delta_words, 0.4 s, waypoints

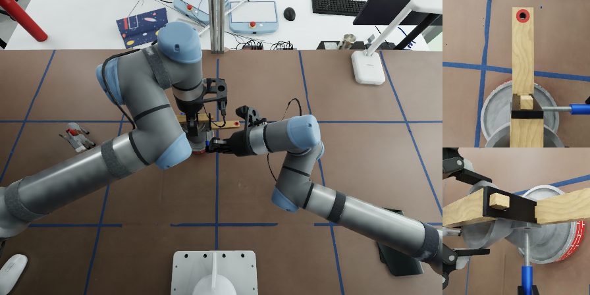R -34 584 212, -74 66 11, 67 74 7, 11. L -88 559 297, -5 100 -1, 10 -1 -100, 81. Camera 696, 1 94 35, 100 -1 0

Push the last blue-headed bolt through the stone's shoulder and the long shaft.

R down 1 away 4 tipaway 0 close 11 L right 0 close 41
